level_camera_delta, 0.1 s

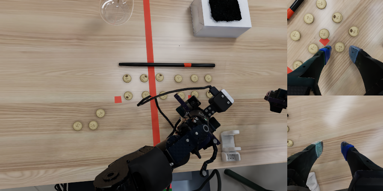R 521 609 158, 8 87 48, 98 0 -17, 33. L 317 671 120, 45 80 41, 68 -1 -73, 35. Camera 701, 22 95 22, 97 -23 0

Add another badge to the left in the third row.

R500500500500500500499 L468496494499498502501
